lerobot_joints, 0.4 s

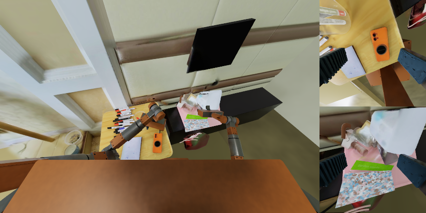R joints 110 -79 -85 -78 15 53 -7, 596 -395 138, 73 -1 -68, -2 -100 -1, 88. L joints -108 -111 142 -85 -1 112 -39, 399 40 170, 1 2 -100, -29 -96 -2, 87. Torso joints 26. Base. Camera 59 2 883, 62 -1 -79, 0 -100 1
{"right_j1.pos": 110.0, "right_j2.pos": -78.8, "right_j3.pos": -85.2, "right_j4.pos": -78.1, "right_j5.pos": 14.8, "right_j6.pos": 52.6, "right_j7.pos": -7.4, "right_grip.pos": 100, "left_j1.pos": -108.4, "left_j2.pos": -110.6, "left_j3.pos": 142.4, "left_j4.pos": -84.7, "left_j5.pos": -1.5, "left_j6.pos": 112.2, "left_j7.pos": -38.8, "left_grip.pos": 99, "t1.pos": 26.5, "forward.pos": 0.0, "left.pos": 0.0, "turn_left.pos": 0.0}

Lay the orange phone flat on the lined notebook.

{"right_j1.pos": 110.0, "right_j2.pos": -78.8, "right_j3.pos": -85.2, "right_j4.pos": -78.1, "right_j5.pos": 14.8, "right_j6.pos": 52.6, "right_j7.pos": -7.4, "right_grip.pos": 100, "left_j1.pos": -100.3, "left_j2.pos": -111.2, "left_j3.pos": 143.8, "left_j4.pos": -77.0, "left_j5.pos": 5.8, "left_j6.pos": 98.1, "left_j7.pos": -49.5, "left_grip.pos": 100, "t1.pos": 26.5, "forward.pos": 0.0, "left.pos": 0.0, "turn_left.pos": 0.0}
